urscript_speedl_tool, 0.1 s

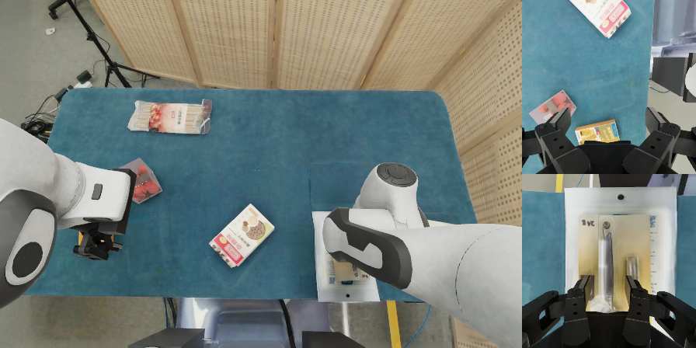R 253 792 103, 2 96 -27, -100 2 -1, 39. L -267 526 113, 1 100 0, -2 0 -100, 85. Camera 847, 0 93 37, 100 0 0

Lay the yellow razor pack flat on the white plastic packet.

speedl(in_tool([0.010, 0.008, 0.026, 0.00, -0.01, 0.03]), a=5) # right
rq_move(255) # right
speedl(in_tool([0.000, 0.000, 0.000, 0.00, 0.00, 0.00]), a=5) # left
rq_move(0) # left
